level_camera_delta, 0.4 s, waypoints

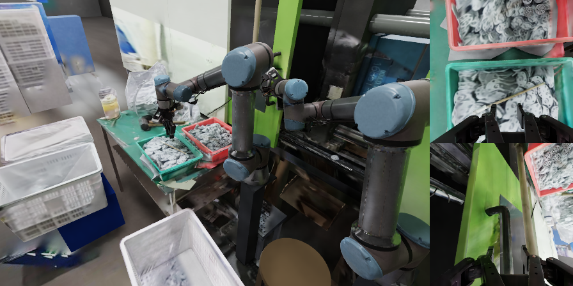R 271 421 1107, -10 34 93, -99 0 -11, 50. L -244 675 1088, 1 100 0, 53 -1 -85, 38. Camera 823, 0 56 83, 100 0 0

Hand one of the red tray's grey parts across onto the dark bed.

R534574377475468473501 L500500500500500500499
